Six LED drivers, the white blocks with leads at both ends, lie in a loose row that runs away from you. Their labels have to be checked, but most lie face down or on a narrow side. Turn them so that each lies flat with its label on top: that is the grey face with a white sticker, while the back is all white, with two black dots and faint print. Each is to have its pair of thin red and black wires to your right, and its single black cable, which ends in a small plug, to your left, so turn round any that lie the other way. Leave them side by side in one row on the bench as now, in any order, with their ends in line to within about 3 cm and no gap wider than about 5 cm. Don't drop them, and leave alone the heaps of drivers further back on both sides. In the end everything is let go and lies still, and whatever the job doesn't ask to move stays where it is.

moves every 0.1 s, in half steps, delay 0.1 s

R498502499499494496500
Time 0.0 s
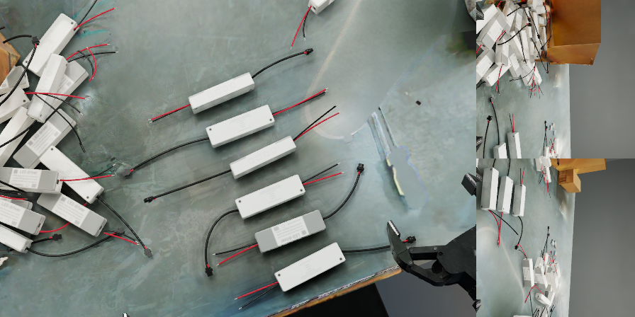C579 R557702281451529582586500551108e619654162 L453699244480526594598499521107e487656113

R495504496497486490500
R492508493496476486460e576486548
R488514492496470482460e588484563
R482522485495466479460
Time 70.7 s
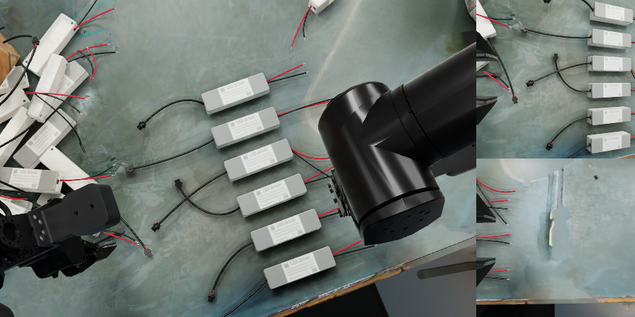C579 R546721280513599505535500406038e585612295 L455720267540591515535500406038e406652182

hold
hold
hold
hold
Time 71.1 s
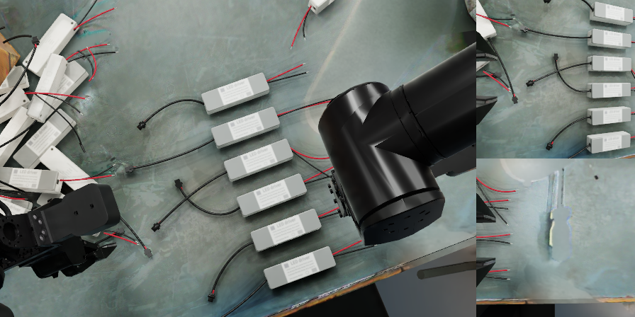C579 R546721280513599505535500406038e585612295 L455720267540591515535500406038e406652182

hold
hold
hold
hold
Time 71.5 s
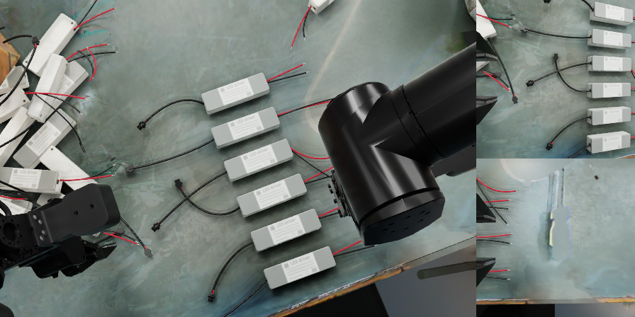C579 R546721280513599505535500406038e585612295 L455720267540591515535500406038e406652182

done
